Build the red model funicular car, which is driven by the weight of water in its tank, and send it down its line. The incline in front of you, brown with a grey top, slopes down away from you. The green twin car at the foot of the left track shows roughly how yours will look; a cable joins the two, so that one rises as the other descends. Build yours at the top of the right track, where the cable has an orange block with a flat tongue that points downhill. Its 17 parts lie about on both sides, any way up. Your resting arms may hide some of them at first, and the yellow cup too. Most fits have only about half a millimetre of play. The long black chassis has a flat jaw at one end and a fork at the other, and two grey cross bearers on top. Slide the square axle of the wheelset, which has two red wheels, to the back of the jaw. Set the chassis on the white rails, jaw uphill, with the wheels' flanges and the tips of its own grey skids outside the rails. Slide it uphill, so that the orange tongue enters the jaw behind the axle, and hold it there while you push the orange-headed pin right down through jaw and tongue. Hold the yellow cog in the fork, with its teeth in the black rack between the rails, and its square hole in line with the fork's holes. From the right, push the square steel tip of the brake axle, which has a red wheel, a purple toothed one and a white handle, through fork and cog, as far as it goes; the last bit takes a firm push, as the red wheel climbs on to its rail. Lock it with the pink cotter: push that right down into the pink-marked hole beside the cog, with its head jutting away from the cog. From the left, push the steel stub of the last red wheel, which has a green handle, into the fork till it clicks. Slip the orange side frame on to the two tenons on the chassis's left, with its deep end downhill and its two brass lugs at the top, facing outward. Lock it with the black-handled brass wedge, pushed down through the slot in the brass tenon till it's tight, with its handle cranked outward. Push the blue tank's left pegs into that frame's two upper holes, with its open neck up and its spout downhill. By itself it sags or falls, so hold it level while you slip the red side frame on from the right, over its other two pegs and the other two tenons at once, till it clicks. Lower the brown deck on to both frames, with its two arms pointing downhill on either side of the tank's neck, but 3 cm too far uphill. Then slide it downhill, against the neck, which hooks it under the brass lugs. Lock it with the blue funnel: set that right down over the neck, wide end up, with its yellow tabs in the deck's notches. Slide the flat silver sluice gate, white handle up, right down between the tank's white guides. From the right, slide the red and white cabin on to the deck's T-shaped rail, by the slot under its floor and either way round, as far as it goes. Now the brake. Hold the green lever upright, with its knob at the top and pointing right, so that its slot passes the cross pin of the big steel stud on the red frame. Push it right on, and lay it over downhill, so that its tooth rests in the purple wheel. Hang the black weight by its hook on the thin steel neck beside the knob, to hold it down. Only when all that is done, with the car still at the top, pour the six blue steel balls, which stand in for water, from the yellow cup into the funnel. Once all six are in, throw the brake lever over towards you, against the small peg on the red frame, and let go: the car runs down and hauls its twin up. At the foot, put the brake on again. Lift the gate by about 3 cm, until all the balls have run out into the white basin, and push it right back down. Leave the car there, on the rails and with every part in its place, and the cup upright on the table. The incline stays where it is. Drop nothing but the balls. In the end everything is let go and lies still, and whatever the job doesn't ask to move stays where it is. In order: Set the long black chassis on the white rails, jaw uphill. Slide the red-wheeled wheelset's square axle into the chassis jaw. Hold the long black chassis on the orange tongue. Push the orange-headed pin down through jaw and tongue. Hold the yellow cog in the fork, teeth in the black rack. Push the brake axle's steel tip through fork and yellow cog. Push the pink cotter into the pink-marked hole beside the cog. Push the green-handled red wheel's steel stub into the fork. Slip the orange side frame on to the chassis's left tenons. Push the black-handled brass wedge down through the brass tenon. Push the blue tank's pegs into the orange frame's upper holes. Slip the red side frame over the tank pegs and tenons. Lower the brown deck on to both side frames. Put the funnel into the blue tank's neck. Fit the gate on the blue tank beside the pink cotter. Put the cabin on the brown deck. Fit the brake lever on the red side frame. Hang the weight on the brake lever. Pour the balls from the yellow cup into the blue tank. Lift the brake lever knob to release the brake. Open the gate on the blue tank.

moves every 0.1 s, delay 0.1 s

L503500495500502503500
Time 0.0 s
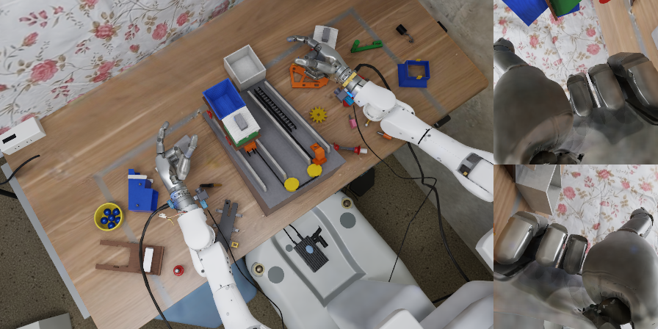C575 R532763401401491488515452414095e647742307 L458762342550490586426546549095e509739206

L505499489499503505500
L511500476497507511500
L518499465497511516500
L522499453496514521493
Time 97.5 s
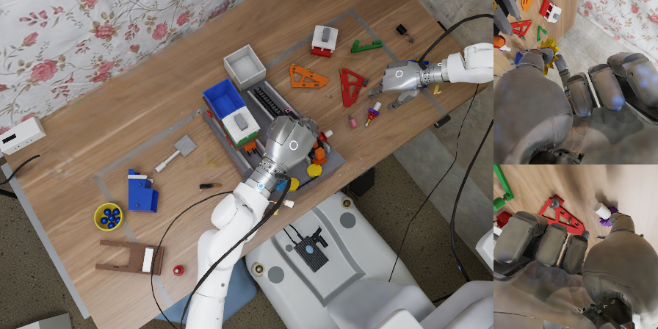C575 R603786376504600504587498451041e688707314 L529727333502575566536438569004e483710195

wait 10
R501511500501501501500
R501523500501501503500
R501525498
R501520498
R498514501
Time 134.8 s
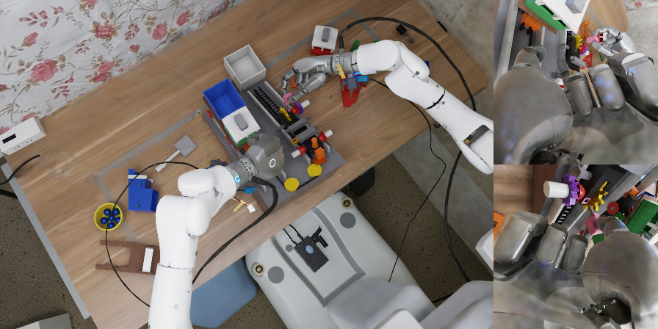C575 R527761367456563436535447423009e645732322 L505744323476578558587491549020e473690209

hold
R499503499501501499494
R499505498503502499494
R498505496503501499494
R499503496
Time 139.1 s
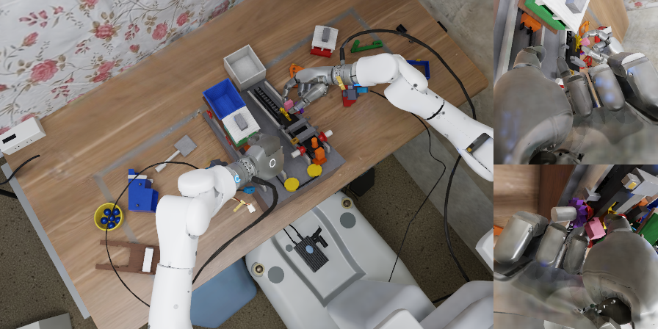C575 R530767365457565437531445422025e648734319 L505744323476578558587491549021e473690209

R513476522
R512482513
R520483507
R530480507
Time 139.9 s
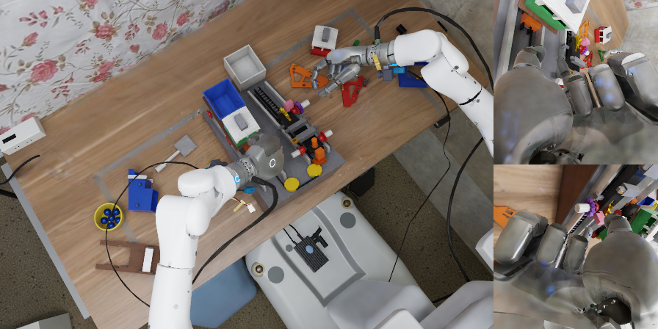C575 R550753370456565438531446422025e661728320 L505744323476578558587491549021e473690209

R527482507e524485500
R522484507e522484501
R515489507
R509492505
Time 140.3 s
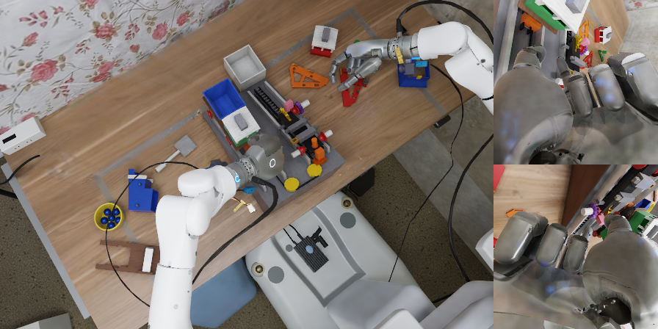C575 R560748372456565438531446422025e669724319 L505744323476578558587491549021e473690209

R504494503
R501494503
R500495503
R500495503
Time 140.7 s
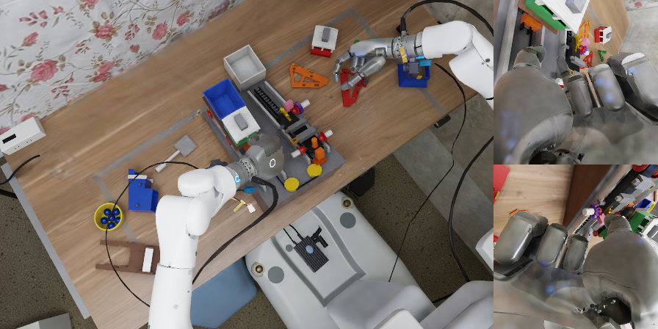C575 R561747372456565438531446422025e670724319 L505744323476578558587491549021e473690209

R500495503
R500495503
R500496503
R500497502
R500498501
hold
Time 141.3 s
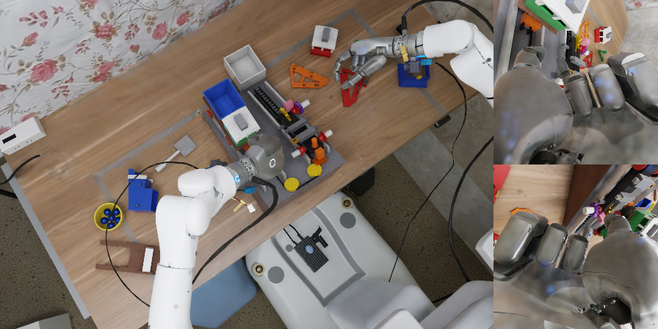C575 R561747372456565439531447421025e670723319 L505744323476578558587491549021e473690209

hold
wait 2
L500501500500499499500e500501498
L500502500e501504497
L500505500501498498500e502508496
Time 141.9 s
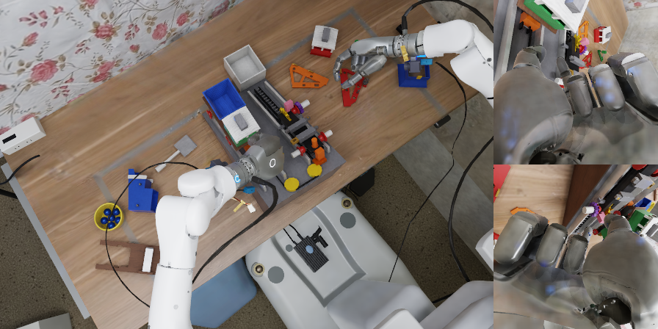C575 R561746372455565439531447421025e670723319 L505744323476578558586490549021e473690208

L500506501501497497500e503512494
L500509499501495496500e505515492
L499511499501494495500e506518490
L498514497501493494500e508520487
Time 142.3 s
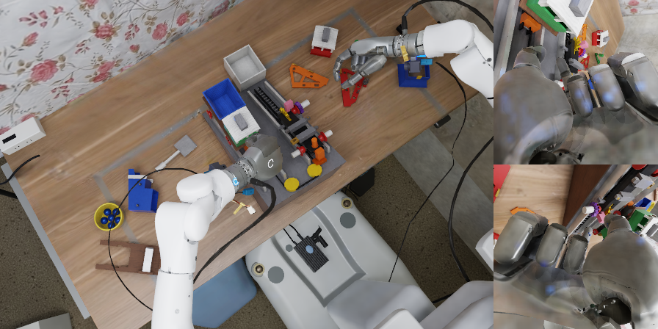C575 R561746372455565439531447421025e670723319 L505746323476578558583485554021e475695205

L497515495501492494500e509522485
L494517493501491494500e511523482
L491519490500490493500e513523479
L488522487499488493500e514523476
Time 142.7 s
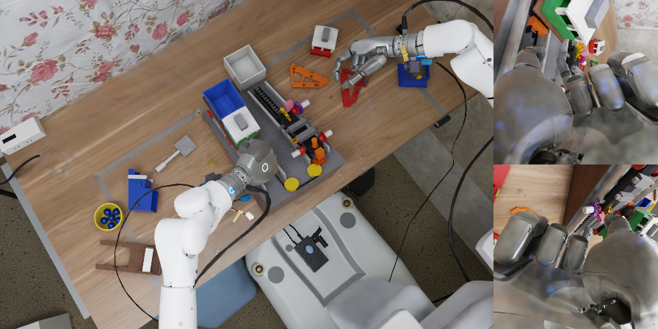C575 R561746372455565439531447421025e670723319 L502750321475578557576479562021e478702200

L483524483499486493500e516521473
L479526478499486494500e518520469
L477528472497485494500e519517467
L473530467496484495500e520514466
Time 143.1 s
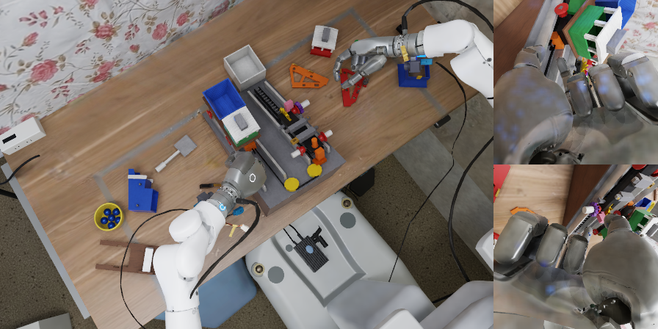C575 R561746372455565439531447421025e670723319 L493759314470581551559474576021e485710188

L471530462496484496500e521510464
L468530457495483497500e522506463
L468530452494483497500e521502463
L468528448493484498500e521498464
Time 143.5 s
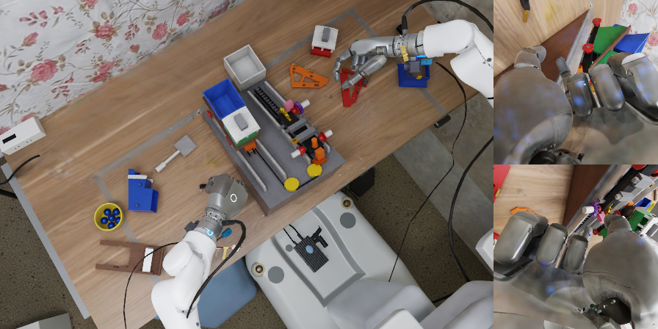C575 R561746372455565439531447421025e670723319 L480769299463584539540476589021e492712175

L468526445492485499500e520494465
L468523444492485500500e519491467
L469521444492486501500e518489468
L471518444492487501500e517487471
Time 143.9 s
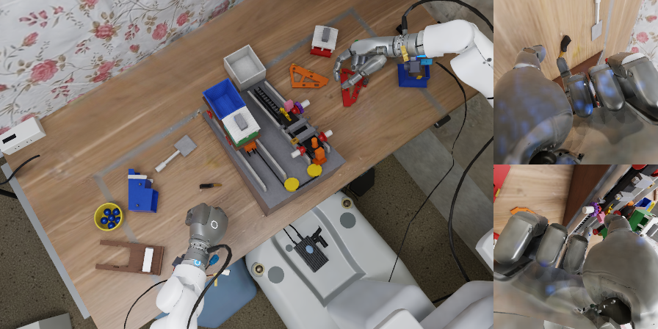C575 R561746372455565439531447421025e670723319 L469776281457587525524484596021e499710164

L474514446493488501500e515485474
L476511450493489502500e514484477
L480509454493491502500e511485481
L483506461494493502500e509487484
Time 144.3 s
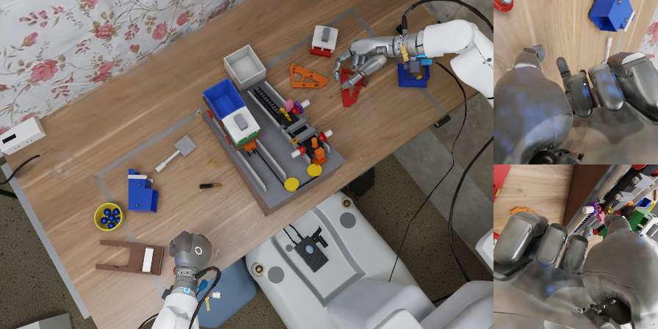C575 R561746372455565439531447421025e670723319 L457781260451587508508495600021e504704154

L487504469495494501500e507489488
L491503477496496501500e505491491
L494502485498497501500e504494494
L497502492e502498497
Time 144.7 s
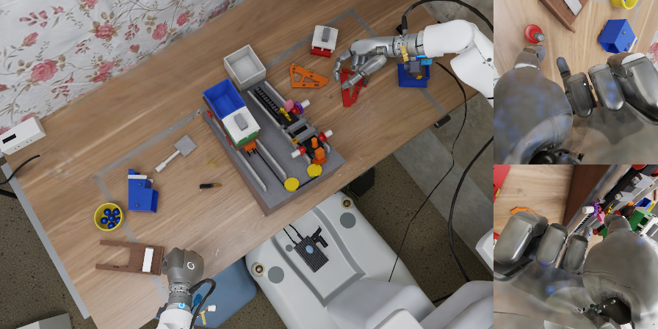C575 R561746372455565439531447421026e670723319 L453781251450586501502500600021e506701150

L499501496
hold
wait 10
L500500500500500500508
L500500500500500500508
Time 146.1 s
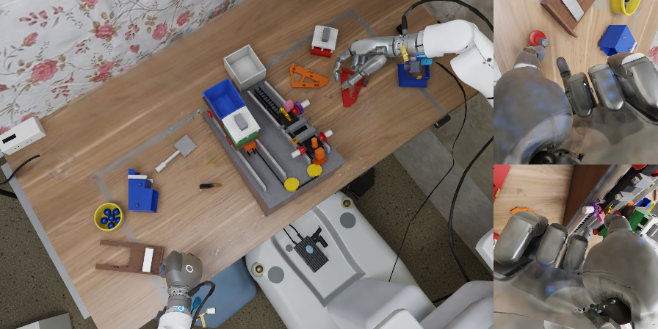C575 R561746372455565439531447421026e670723319 L453781250449586501501500600022e507700150

L500500500500500500505
hold
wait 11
L496511500500502500500
L493521500500503500500
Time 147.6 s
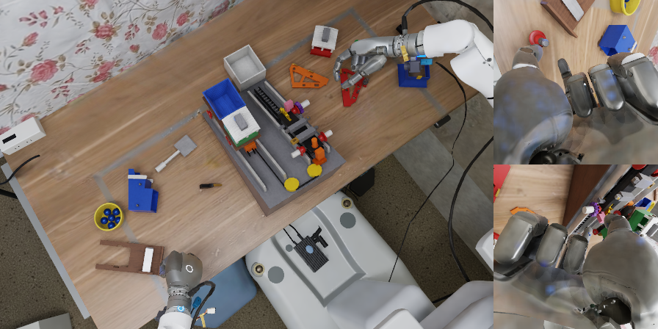C575 R561746372455565439531447421026e670723319 L453782251449586502503500600028e506700150

L492523499
L494518500
L495514500
L495514500
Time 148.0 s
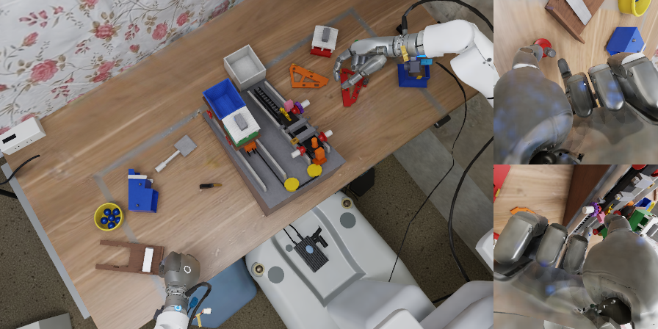C575 R561746372455565439531447421026e670723319 L451790250449586502504500600028e504701152

L497509501500500500490
L500504501500500500490
L501501502500500500485
L501501501500500500490
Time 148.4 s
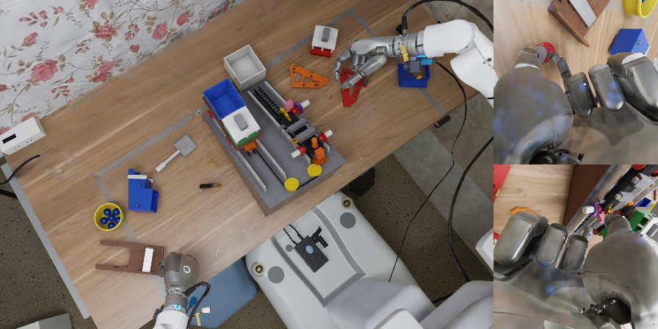C575 R561746372455565439531447421026e670723319 L450793250450586502504500600017e503702154

L501501501500501500488
L500500502500501500493
L500500501500500500494
L499499500500500500494
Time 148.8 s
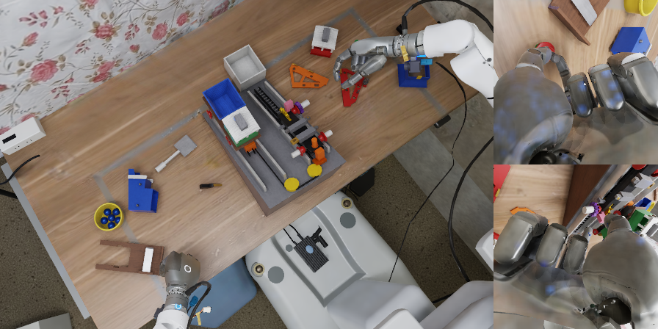C575 R561746372455565439531447421026e670723319 L450793251450586502504500600009e503702154

L500500500500500500494
L500491501
L500483500
L499472501
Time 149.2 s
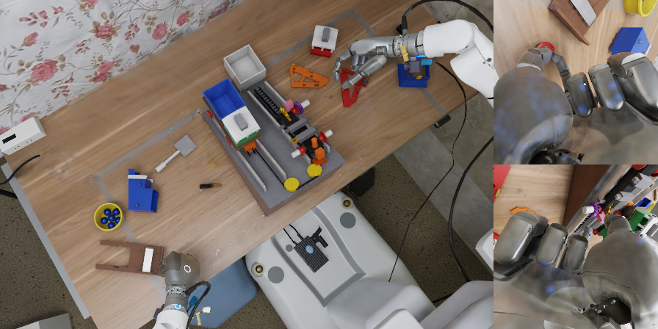C575 R561746372455565439531447421026e670723319 L451791251450587502504500600009e503701153

L499467500
L499477500
L499491500
hold
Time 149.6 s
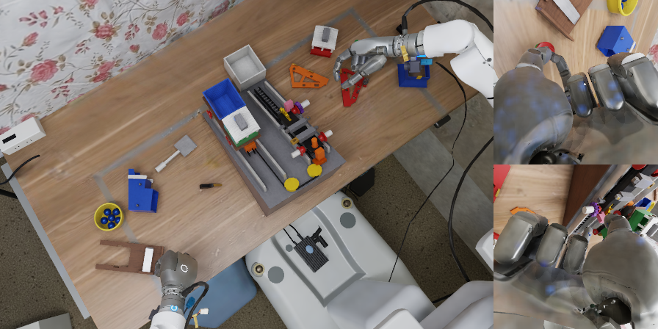C575 R561746372455565439531447421026e670723319 L450781251449586502504500600009e504699152

hold
hold
L502500501501500499494e501501500
L506499506503499497494e502503500
L512497514506497494494e503506500
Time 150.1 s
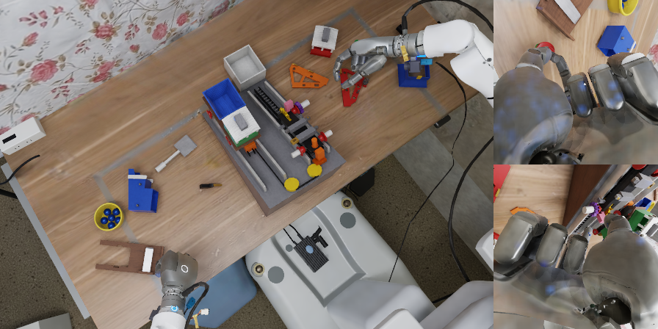C575 R561746372455565439531447421026e670723319 L451781252451587503504499600008e505700152

L516494521510495492494e505510500
L520491528513494490494e507513500
L524487533515494487494e508516501
L526481538517493484494e509519502
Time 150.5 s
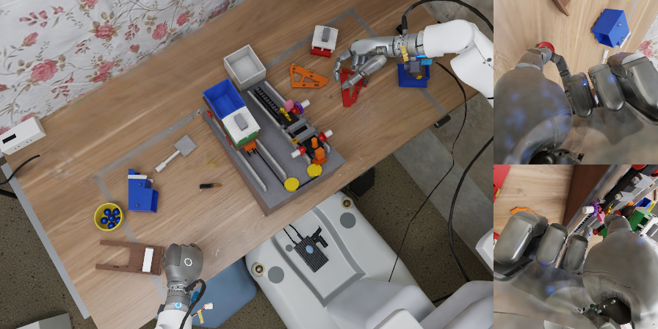C575 R561746372455565439531447421026e670723319 L458779260462592513496485599008e507703151

L525475543520491482494e511522503
L524470545521490480494e512524505
L523466546522489478494e513525507
L520461546523488476494e514527509
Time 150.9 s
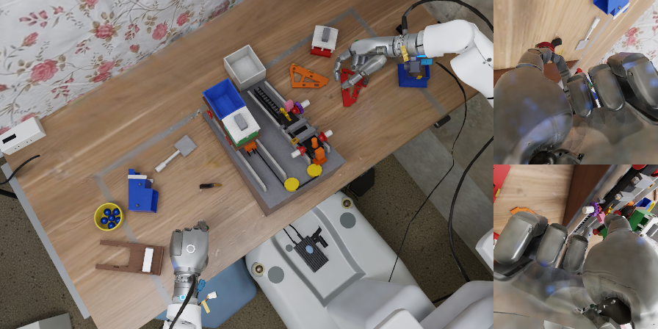C575 R561746372455565439531447421026e670723319 L469766279487591539472459587008e512713153

L517457544524488473494e514528512
L513455542524489471494e514529515
L509453541524490470494e514530519
L507454539523491468494e514530521
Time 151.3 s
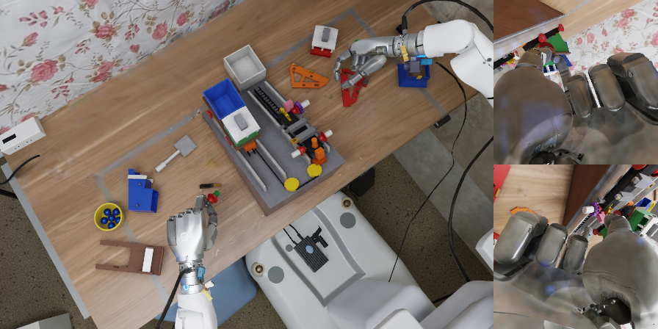C575 R561746372455565439531447421026e670723319 L474751294510577563444452567008e517722157

L506455537522492466494e515529524
L505459534521494466494e515528526
L507462533520496465494e514526528
L508466533518498465494e513524530
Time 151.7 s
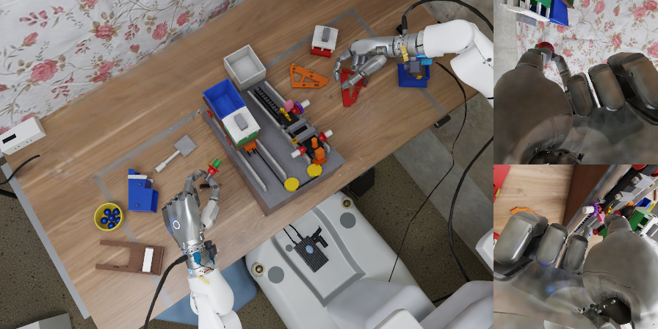C575 R561746372455565439531447421026e670723319 L476734307532543584417470547008e522733166

L512468534517501466494e513522531
L515470534516504467494e512520533
L519472534515506468494e511518533
L523473533513507470494e510515532
